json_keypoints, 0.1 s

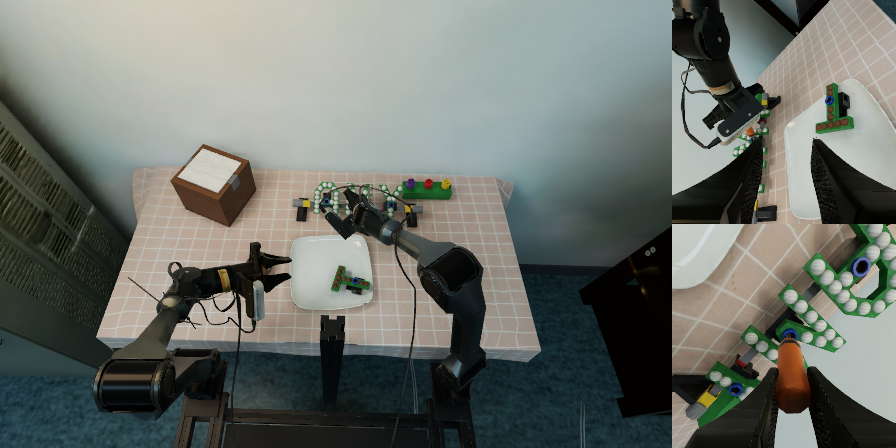R 444 -84 132, 69 -1 -72, 53 69 50, 20. L 205 109 208, 38 -87 -32, -64 0 -77, 34. Camera -190 -1 1019, 54 -1 -84, 1 -100 2
{"right": {"points": [361.0, -82.1, 218.7, 433.7, -97.1, 122.3, 454.6, -69.9, 142.0]}, "left": {"points": [158.9, 213.4, 246.5, 187.7, 109.5, 187.1, 222.0, 109.3, 228.8]}}

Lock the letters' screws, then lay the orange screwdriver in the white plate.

{"right": {"points": [370.7, -80.4, 222.4, 444.2, -89.5, 127.5, 455.4, -75.8, 136.9]}, "left": {"points": [159.0, 213.2, 246.6, 187.6, 109.4, 187.2, 222.4, 109.2, 229.2]}}
